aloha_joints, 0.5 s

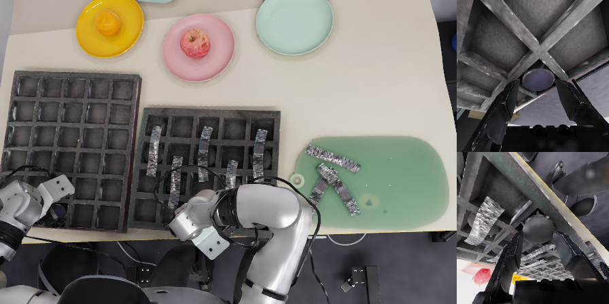R joints -96 -39 88 -23 -31 -31 62, 194 -3 51, 14 13 -98, -66 75 0, 47. L joints -59 91 -70 -1 -19 54 -64, 192 354 34, -13 14 -98, -74 -67 0, 57. Camera 147 -203 867, 22 16 -96, 2 -99 -16
[-1.024, 1.595, -1.229, -0.025, -0.334, 0.939, -1.110, 0.70, -1.684, -0.685, 1.542, -0.407, -0.542, -0.538, 1.077, 0.58]

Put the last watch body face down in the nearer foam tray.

[-1.021, 1.593, -1.229, -0.022, -0.342, 0.937, -1.105, 0.45, -1.660, -0.667, 1.561, -0.406, -0.569, -0.520, 1.083, 0.76]
